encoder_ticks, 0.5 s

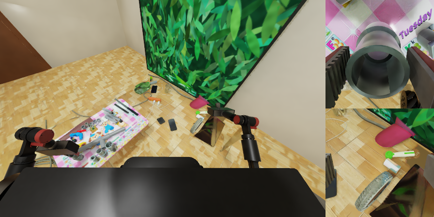R joints 113 -77 -86 -80 15 55 -7, 617 -405 159, 76 -2 -64, -1 -100 2, 70. L joints -75 -68 80 -129 -24 116 -12, 272 544 131, -2 3 -100, 11 -99 -3, 43. Torso joints 248. Base. Camera 108 0 811, 61 -1 -79, 0 -100 1
3339,1171,1074,1139,2221,2671,1964,70,1196,1272,2959,577,1773,3365,1907,43,248,0,0,2048

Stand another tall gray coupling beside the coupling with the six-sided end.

3339,1171,1074,1139,2221,2671,1964,70,1276,1204,2987,444,1821,3394,1968,30,248,0,0,2048
